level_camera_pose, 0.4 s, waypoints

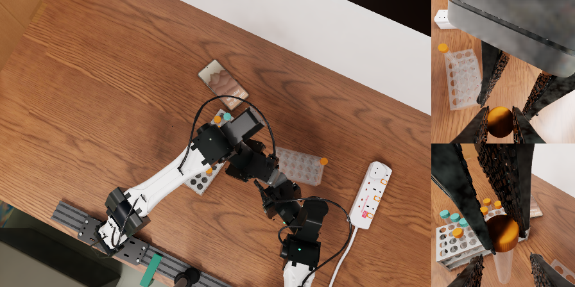R 125 1239 134, -52 37 77, 83 1 56, 38. L 118 1198 142, 59 73 -34, -48 -2 -88, 20. Camera 1470, 0 98 18, 100 0 0
R531810284448537577583501556038 L530800285559573466452498412020

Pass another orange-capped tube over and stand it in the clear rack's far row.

R531810284448537577583501556032 L530800285559573466452498412015
